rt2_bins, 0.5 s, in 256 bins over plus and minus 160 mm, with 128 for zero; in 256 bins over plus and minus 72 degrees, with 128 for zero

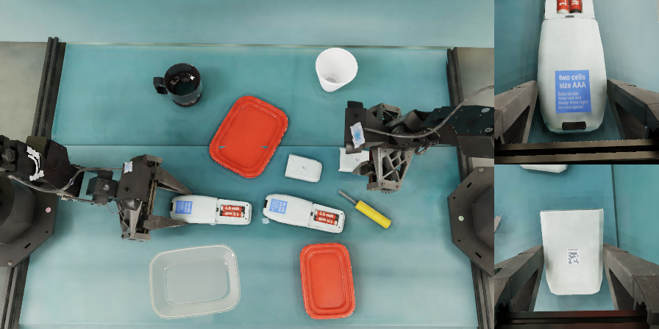R 112 -199 32, 4 34 -94, 100 -7 2, 44. L 15 130 17, -7 -81 -59, -100 7 2, 52. Camera -144 7 835, 29 1 -96, 2 -100 0

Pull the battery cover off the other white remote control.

0 128 128 128 128 128 128 255 127 128 128 128 128 128 208
